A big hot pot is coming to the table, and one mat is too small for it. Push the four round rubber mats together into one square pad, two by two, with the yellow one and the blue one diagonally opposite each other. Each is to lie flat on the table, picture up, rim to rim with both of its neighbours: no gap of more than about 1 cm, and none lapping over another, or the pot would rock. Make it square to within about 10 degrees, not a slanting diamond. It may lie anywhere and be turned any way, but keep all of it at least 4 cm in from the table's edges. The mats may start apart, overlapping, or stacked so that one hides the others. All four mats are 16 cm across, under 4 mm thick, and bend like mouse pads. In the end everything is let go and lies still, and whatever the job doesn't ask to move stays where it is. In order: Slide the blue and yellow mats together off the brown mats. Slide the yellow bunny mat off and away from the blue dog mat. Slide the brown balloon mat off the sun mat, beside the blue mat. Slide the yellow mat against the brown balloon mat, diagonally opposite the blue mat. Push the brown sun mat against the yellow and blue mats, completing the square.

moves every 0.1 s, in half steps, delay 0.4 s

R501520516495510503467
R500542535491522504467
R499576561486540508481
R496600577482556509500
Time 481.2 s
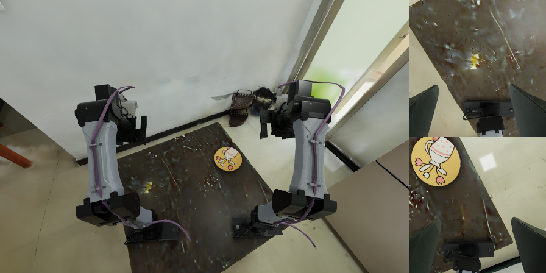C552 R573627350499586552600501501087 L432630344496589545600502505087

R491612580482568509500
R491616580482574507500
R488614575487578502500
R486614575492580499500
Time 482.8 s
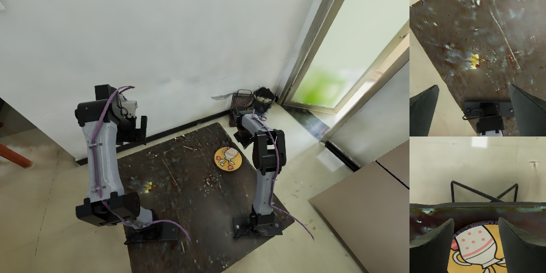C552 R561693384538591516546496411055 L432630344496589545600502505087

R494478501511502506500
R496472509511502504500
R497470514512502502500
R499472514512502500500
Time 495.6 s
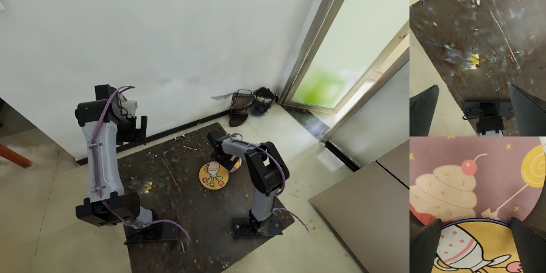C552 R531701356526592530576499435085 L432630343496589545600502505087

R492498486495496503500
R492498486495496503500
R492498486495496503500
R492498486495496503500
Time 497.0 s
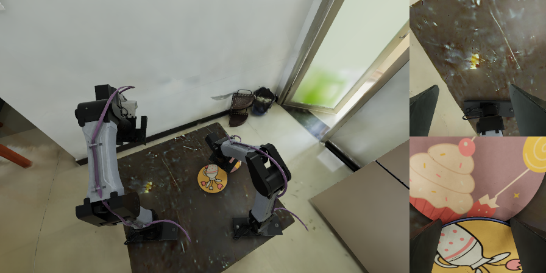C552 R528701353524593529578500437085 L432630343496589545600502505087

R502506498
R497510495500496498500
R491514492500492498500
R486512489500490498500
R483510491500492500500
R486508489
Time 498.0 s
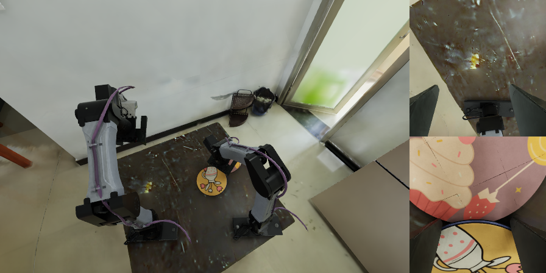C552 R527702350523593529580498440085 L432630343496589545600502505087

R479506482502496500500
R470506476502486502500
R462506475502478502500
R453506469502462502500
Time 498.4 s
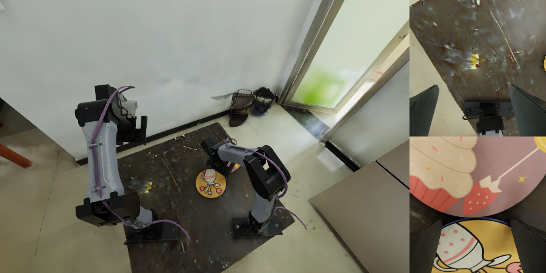C552 R525702347523593529583498444085 L432630343496589545600502505087

R447506468500450502500
R448506462498448500500
R453506457498452500500
R460506454498458500500
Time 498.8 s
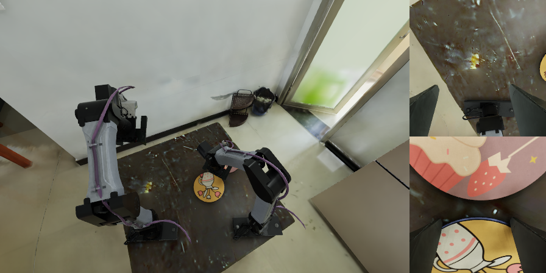C552 R520703343520593532588498452085 L432630343496589545600502505087

R467506451498462502500
R470506452498466502500
R473506450498468502500
R477506459498474502500
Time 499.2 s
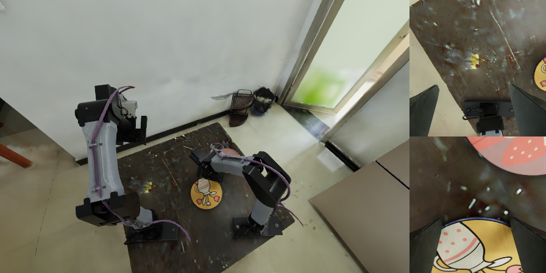C552 R512703337510592537597499476085 L432630343496589545600502505087

R480506468498480502500
R484506479498488502500
R487506483498490502500
R492506490500494502500
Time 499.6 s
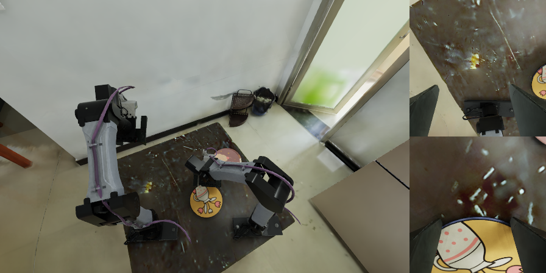C552 R508703329504592538600498493085 L432630343496589545600502505087

R493506495
R494506497
R494506499
R494506499
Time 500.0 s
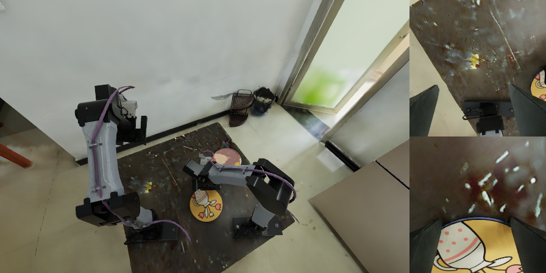C552 R506703325501593538600498503085 L432630343496589545600502505087

R494506499
R494506499
R496506499
R498506500
R498504498
R500504498
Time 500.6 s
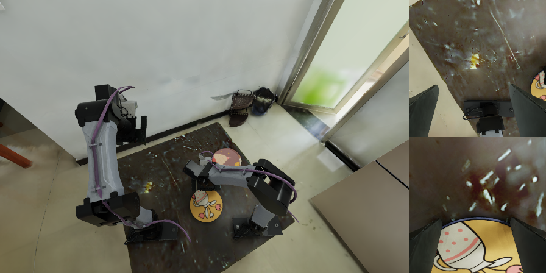C552 R506703324500592538600498504085 L432630343496589545600502505087

R500504498
R500504498
R500504498
R500504498
R500504498
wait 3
R484488519507502503500 L500500500500500500467
R468472539515504509500 L500500500500500500467
R453456554522504512500 L500500500500500500482
R447438565528506515500
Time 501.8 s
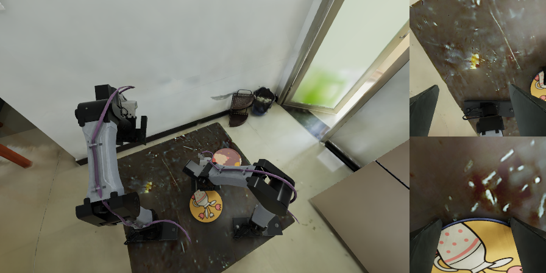C552 R505703325499592538600499504085 L432630343496589545600502505087

R441412574533508520500
R436394582538508523500
R488392606530528516500
R543394628519548508500
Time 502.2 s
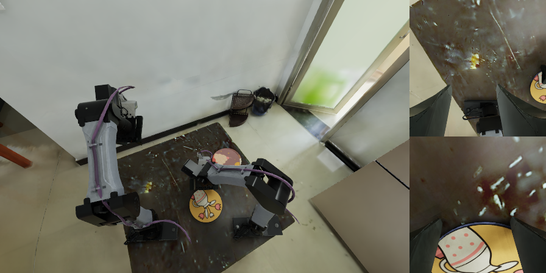C552 R503703326497592540600501504085 L432630343496589545600502505055

R593404642510566502500 L526514505498518502500
R613414643510572500500 L551528512496536501500
R625430627509572498500 L591550513493566505500
R635442615505572497500 L620558510493588505500
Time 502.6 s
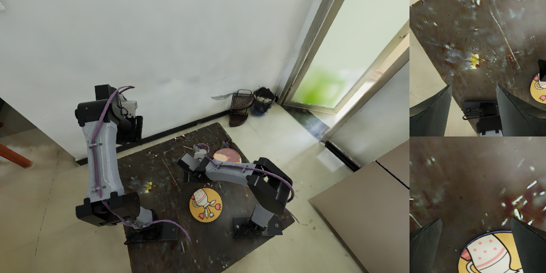C552 R496693335493587548600509499085 L432630343496589545600502505055

R646446603505572497500 L640564494493602503500
R651448596505572497500 L639562484496606501500
R658452579505572495500 L638560467498608502500
R662458569505570495500 L636560458500608500500
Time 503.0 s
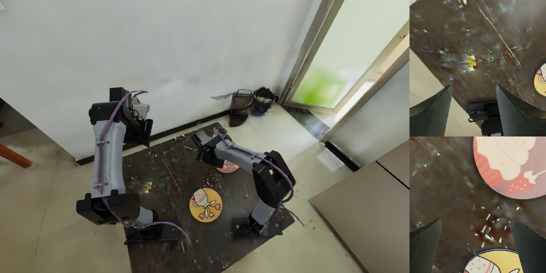C552 R515685354512589544593506462085 L441636346504591541599503484055

R669464552503570493500 L631560441500608498500
R673470541503570493500 L625558432501608496500
R643474529506558491500 L615558418501608494500
R610478521506544491500 L609558409501606492500
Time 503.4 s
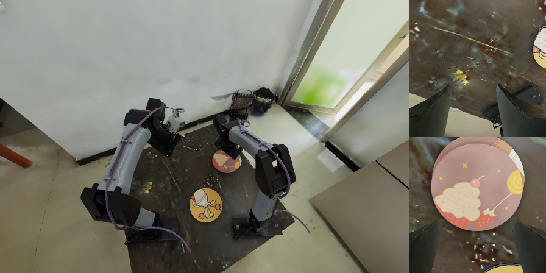C552 R539683365528591530571501430085 L464649343522594527575502434055

R566474517508524491500 L597558394500606492500
R539470518508512491500 L591558387498606489500
R528466515508506491500 L576560378496606487500
R528466515508506491500 L567560372496606487500
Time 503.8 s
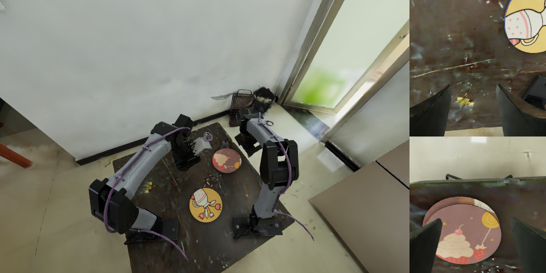C552 R563683369537592515542498409085 L485661332532595508527499404055

R528468513508506491500 L550558365495604485500
R528468515508506491500 L538558363493604482500
R524472513508504491500 L518558359491602482500
R517480507505502493500 L507560357489604482500
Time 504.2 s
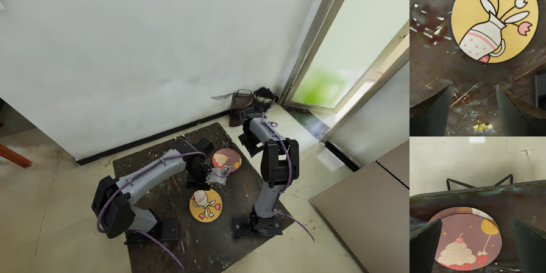C552 R566684369537592512538497407085 L498673313531594487471496404055

R508488501 L492552370487594483500
R504490501 L485544385486584485500
R502492500 L506532436494554487500
R500494500 L528526479502530490500
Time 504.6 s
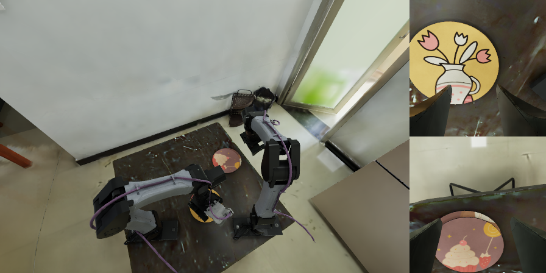C552 R568681371540591514535499407085 L503685291522592468425495435055

R500494500 L540524505507512497500
R498494500 L534528513507506503500
R498494500 L538518515510504500500
R498494500 L540508516511504496500
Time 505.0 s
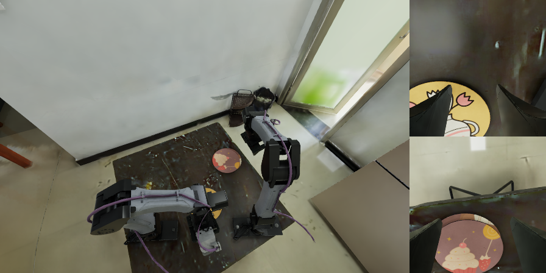C552 R569681371542590514535498406085 L501693276511590458405496468055

R498494500 L529500509507504495500
R498496500 L521496506505502495500
L520492502
L518492501
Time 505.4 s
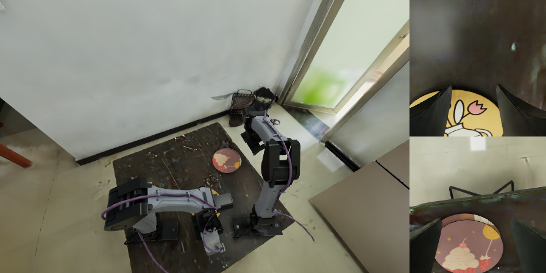C552 R569681371542590514535498406085 L505699278508592461404496471055

L518492499
L516492499
L514494499
L508496500
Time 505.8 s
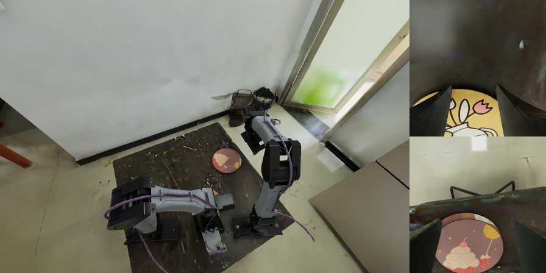C552 R569680371542590515535499406085 L506700279507593464404496472055

L504498499
hold
hold
hold
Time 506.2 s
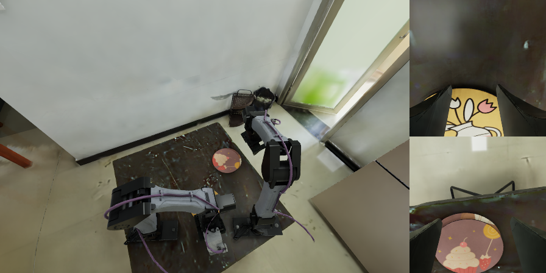C552 R569680371542590515535499406085 L508699279509593464404499472055

L506508499
L512518502
L512520502
L508520501
L506512501
L504510501
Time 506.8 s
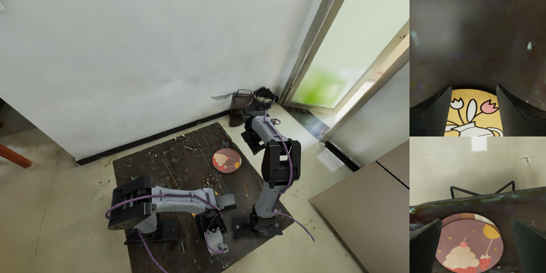C552 R569680371542590515535499406085 L509699279509593464404499473055

L500506500
L498506500
L494506499
L494506499
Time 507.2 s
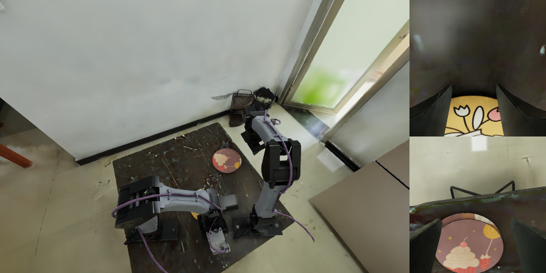C552 R569680371542590515535499406085 L511702280510593464404500473055

L494506499
L494506499
L494506499
L494506499
L494506499
L494506499
L494506499
L494506499
L494506499
L496498499
L496490499
L498488500
L502484500
L506484501
L506488501
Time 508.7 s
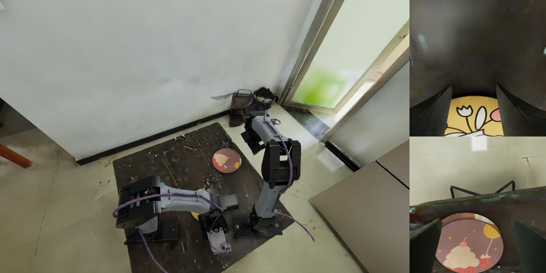C552 R569680371541590515535499406085 L512702280510593464404500473055

L504490501
L502490500
L502490500
L502490500
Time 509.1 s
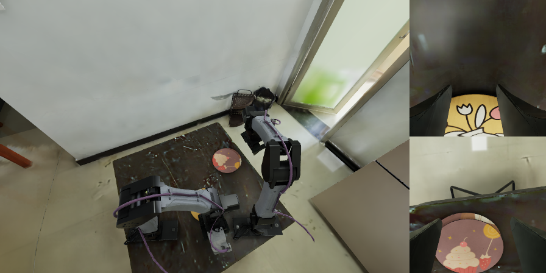C552 R569680371541590515535499406085 L512702280509593464404499473055

L504492501
L502494500
L502494500
L502494500
L502496500
